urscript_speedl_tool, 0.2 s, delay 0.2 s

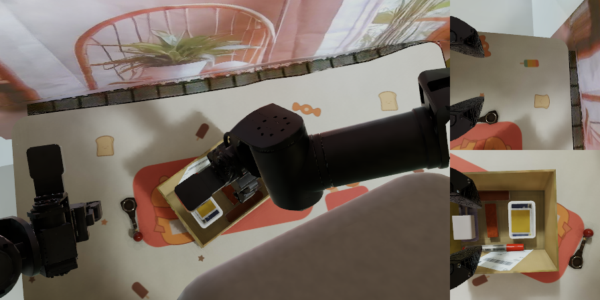R 3 932 184, -15 99 1, -59 -10 80, 58. L -290 870 115, -23 93 30, 97 18 19, 60. Camera 1028, 0 97 25, 100 0 0

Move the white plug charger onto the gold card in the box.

speedl(in_tool([-0.025, 0.004, -0.007, -0.03, -0.03, -0.03]), a=5) # right
rq_move(112) # right
speedl(in_tool([0.000, 0.000, 0.000, 0.00, 0.00, 0.00]), a=5) # left
rq_move(89) # left
